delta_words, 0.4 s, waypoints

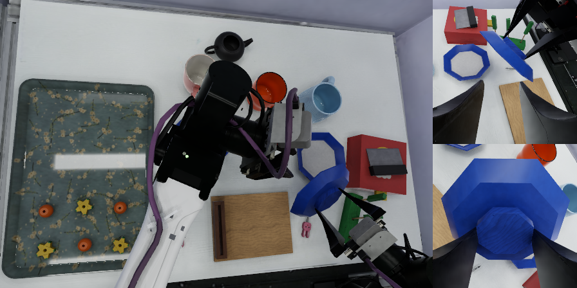R 351 509 -34, -52 45 73, 59 -43 68, 60. L 225 435 42, 97 8 -24, -22 -19 -96, 40. Camera 708, 21 97 15, 98 -21 0

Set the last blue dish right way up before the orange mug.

R left 10 up 42 away 43 tipaway 23 cw 2 tipleft 16 close 41 L right 0 open 1
